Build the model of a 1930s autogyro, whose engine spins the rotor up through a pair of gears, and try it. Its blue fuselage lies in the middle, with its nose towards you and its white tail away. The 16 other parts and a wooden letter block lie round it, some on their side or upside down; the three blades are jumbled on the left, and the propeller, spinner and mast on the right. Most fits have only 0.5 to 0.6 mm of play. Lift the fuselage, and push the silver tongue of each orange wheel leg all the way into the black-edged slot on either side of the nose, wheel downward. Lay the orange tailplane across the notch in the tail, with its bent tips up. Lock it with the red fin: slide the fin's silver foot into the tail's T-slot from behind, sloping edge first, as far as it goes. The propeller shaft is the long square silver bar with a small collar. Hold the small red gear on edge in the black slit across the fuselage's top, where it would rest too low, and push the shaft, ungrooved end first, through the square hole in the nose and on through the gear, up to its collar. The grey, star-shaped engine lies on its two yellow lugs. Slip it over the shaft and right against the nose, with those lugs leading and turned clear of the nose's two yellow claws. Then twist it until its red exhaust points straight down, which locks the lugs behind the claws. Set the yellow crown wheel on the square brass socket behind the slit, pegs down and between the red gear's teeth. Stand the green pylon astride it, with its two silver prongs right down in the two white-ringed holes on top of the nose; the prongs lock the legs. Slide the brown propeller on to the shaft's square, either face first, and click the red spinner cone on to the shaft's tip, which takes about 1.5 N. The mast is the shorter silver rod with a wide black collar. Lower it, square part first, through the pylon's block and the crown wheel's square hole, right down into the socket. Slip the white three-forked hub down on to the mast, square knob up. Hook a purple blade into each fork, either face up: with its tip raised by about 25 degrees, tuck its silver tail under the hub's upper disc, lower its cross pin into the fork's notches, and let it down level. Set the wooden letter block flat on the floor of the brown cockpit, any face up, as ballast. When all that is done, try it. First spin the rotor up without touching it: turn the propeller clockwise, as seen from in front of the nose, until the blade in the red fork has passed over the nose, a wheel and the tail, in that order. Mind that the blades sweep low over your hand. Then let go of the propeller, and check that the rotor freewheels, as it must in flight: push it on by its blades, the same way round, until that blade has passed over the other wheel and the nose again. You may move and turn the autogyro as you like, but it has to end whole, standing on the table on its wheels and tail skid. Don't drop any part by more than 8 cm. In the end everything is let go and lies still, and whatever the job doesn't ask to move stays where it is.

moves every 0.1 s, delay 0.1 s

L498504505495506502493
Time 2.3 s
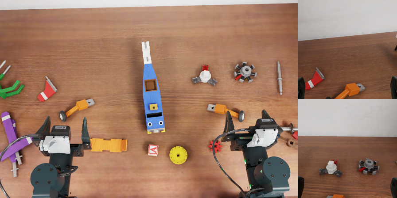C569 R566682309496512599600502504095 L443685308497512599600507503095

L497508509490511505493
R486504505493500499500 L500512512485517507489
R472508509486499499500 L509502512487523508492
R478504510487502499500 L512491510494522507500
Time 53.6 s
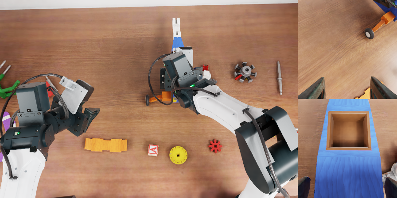C569 R524709353499577564600500501081 L460685316543571555583492445050

R499507501
R499508500
R499507500
R499504500499499500460
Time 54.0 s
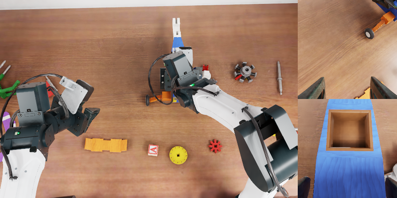C569 R524710353499577563600500502081 L460685316543571555583492445050

R500501500500499500460
R500500500501500500460
R499500499500500500460
R499500499500500500460
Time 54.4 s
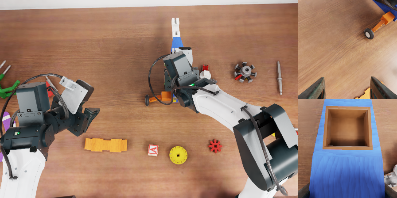C569 R524711353499578563600500502056 L460685316543571555583492445050

R499500500500500500460
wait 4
R498493499500499500490
R497487499500498500490
R490483499500493500490
R484480498501488500490
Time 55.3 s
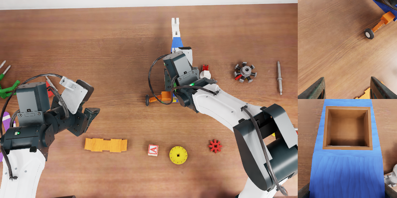C569 R524710353499578562600499503056 L460685316543571555583492445050

R477477498501483500490
R471475497502480501490
R466473497502478502490
R465472497503477502490
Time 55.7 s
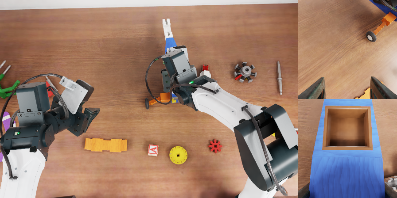C569 R521710352492580560599498515056 L460685316543571555583492445050

R467471498504479503490
R469471500505480503490
R471471501505482502490
R471471502506482502490
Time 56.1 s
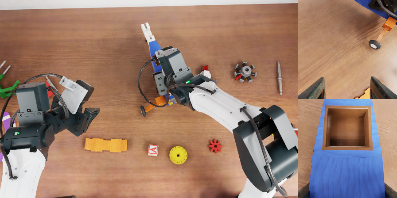C569 R512708350478581554593500537056 L460685316543571555583492445050

R471474502506482502490
R471477502505482502490
R471480501504482502490
R471481500504481502490
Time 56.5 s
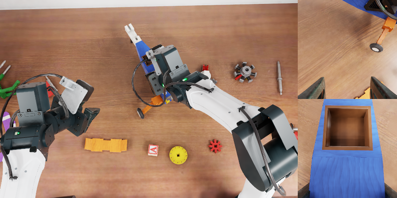C569 R505706350470580551586499552056 L460685316543571555583492445050

R468482499504480503490
R466482499504479503490
R463483498504476503490
R461484497504474503490
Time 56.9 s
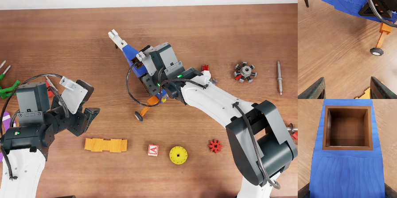C569 R499707349462581545576500565056 L460685316543571555583492445050

R459485497504473504490
R459486496504473504490
R467484496504479504490
R470484496504481504490
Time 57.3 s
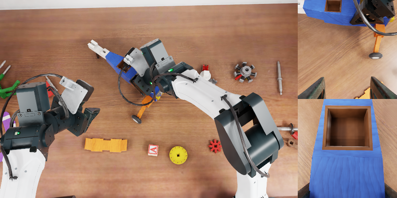C569 R489709348453581534559501580056 L460685316543571555583492445050

R473486496504482504490
R474487496504483504490
R479486496503487504490
R482488495502489504490
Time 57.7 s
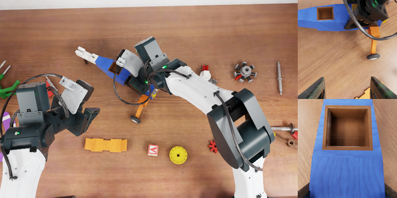C569 R484710348448580528547500588056 L460685316543571555583492445050

R483489495502490504490
R484491495501491504490
R485491495501492504490
R486494495501493503490
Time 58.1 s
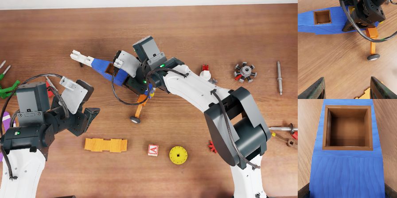C569 R481710348445580525542500591056 L460685316543571555583492445050

R488497495501494503490
R489498496501495502490
R490499496501496502490
R491499496501496502490
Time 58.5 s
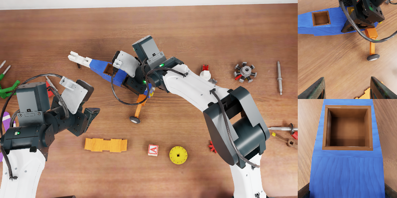C569 R480710348443579524539500592056 L460685316543571555583492445050

R491499495501496502490
R492499495500497501490
R492499495500497501490
R492499495500497501490
R492499496500497501490
R493499496
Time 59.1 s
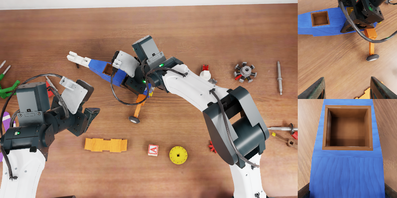C569 R480710348443578524538500592056 L460685316544571555583492445050

R496499497
R499499498
R500500500
hold
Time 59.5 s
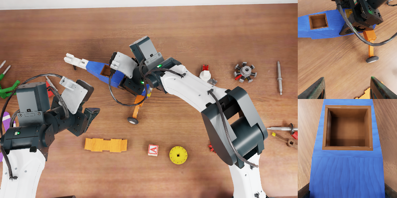C569 R478710347442578523537500593056 L460685316544571555583492445050

hold
R501500500500500500527
R501499500500500500527
R501500500500500500522
R504501502
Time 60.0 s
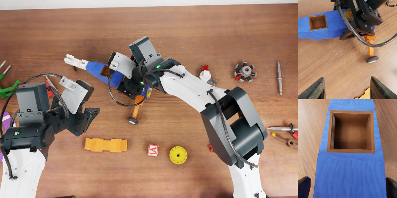C569 R477710346441577522535500594081 L460685316544571555583492445050

R505501502
R505501502
R507497501 L499506496499507504500
R509494499 L498511491497513508500
R512489496 L498515490497519512505
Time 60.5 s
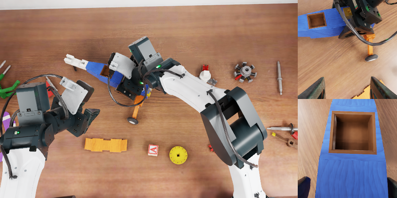C569 R477710346441577522535500594081 L460686314544573552582491444050

R515483494 L498514490500523514505
R521475493 L497514491501525515505
R524467492 L496515490501526516500
R519472494 L495516491501526517500
